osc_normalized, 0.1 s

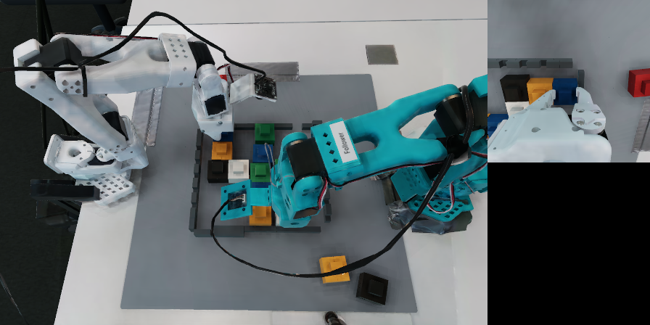R -78 -81 35, -1 3 -100, -100 -6 1, 23. L 51 29 54, -3 2 -100, 100 9 -2, 26. Camera 184 -11 463, -42 -5 -91, -7 100 -2

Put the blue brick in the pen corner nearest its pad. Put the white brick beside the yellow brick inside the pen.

[0.004, -0.008, 0.056, 0.005, 0.001, -0.003, 0.60, -0.012, 0.050, 0.071, 0.000, 0.000, 0.000, 0.49]
